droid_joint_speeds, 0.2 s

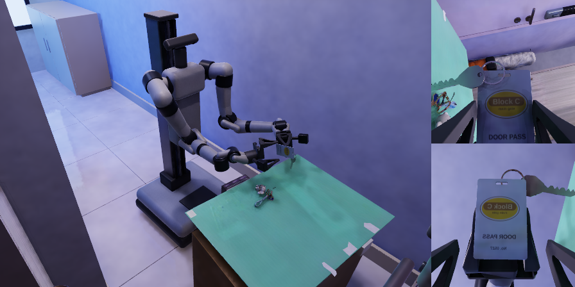R joints 11 -24 3 -109 68 70 0, 569 65 137, 54 83 13, 21 1 -98, 85. L joints 0 -5 19 -104 91 67 4, 602 93 146, 66 -74 13, -21 -1 98, 53. Torso joints 380. Base. Camera 1149 -868 907, -59 58 -56, 70 71 0

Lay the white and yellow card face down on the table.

[-0.04, 0.00, -0.04, 0.07, -0.06, -0.07, -0.03, 0.04, 0.00, 0.00, 0.00, 0.00, 0.00, 0.00, 0.00, 0.49, 0.000, 0.000, 0.000, 0.00]
